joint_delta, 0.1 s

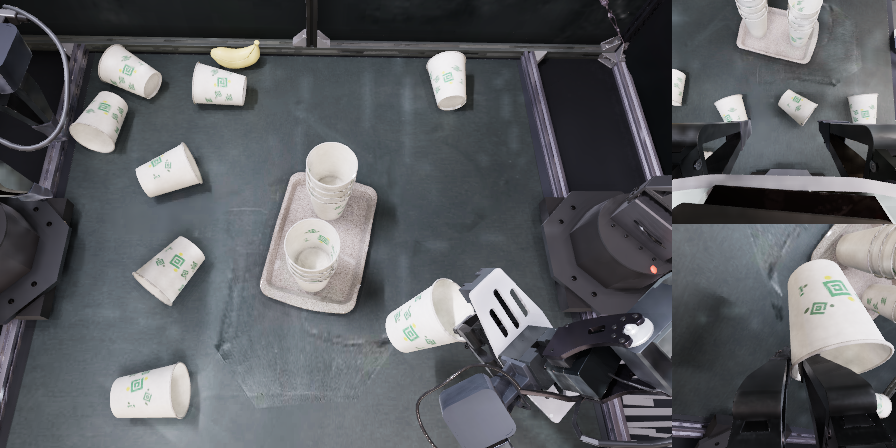R joints 42 -8 24 -23 71 11, -149 -170 182, 24 31 -92, 73 57 38, 3. L joints 6 -50 35 -1 76 7, 14 272 279, 0 -48 -88, -100 -2 1, 63. Camera -244 0 711, 40 -5 -92, -2 -100 5

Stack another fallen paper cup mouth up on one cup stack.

R443549391523572366497
